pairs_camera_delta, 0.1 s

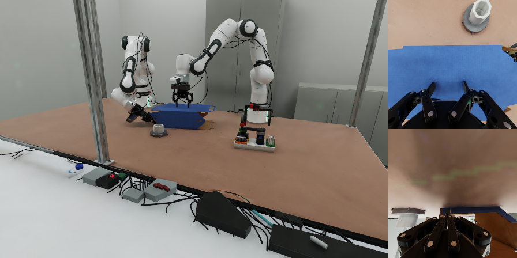R -272 -47 1572, 82 58 7, 15 -33 93, 0. L -77 -154 1579, -1 95 31, -99 -5 13, 81. Camera 487, 0 -95 -32

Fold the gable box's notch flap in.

R: position x=+2 y=+1 z=-2 rotation rx=-1.0 ry=-0.1 rz=-1.6 grip=-1 | L: position x=+1 y=+7 z=+0 rotation rx=+0.2 ry=+1.2 rz=-0.2 grip=-1
